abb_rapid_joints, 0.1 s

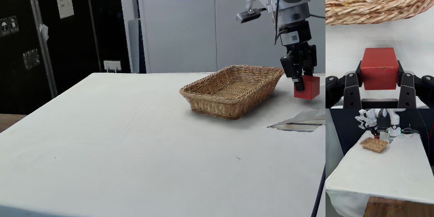R joints -11 -3 -44 -168 -20 151 -5, 147 -215 54, -23 12 -97, -52 -85 2, 50. Camera 228 756 392, 30 -88 -38, -95 -29 -9
MoveAbsJ [-11.2,-3.4,-43.6,-168.4,-19.9,151.2,-4.7], vmax, fine, tool0;
g_MoveTo 50.3;

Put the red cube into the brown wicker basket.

MoveAbsJ [-18.0,-24.2,-40.4,-168.9,-28.5,134.4,1.7], vmax, fine, tool0;
g_MoveTo 9.8;
